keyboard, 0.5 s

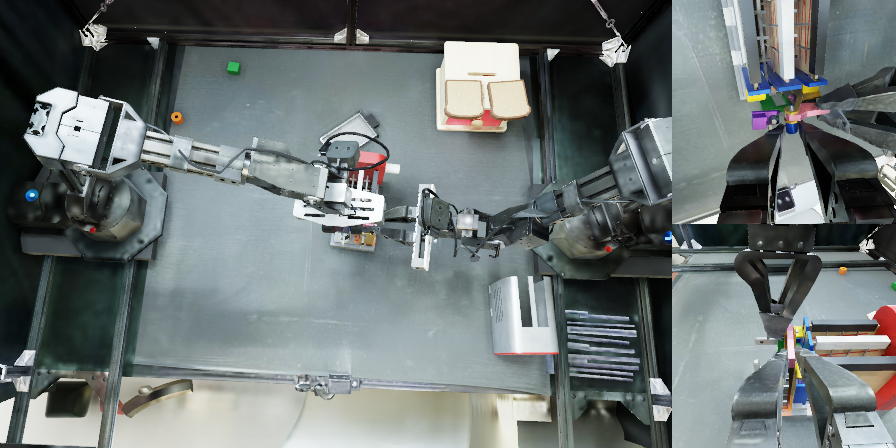R 62 907 243, -96 24 14, 13 -4 99, 5. L 24 902 234, 26 97 -1, 96 -26 -13, 10. Camera 1035, -1 97 26, 100 1 0

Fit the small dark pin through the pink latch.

R> f2 w3 x5 L> w2 x10
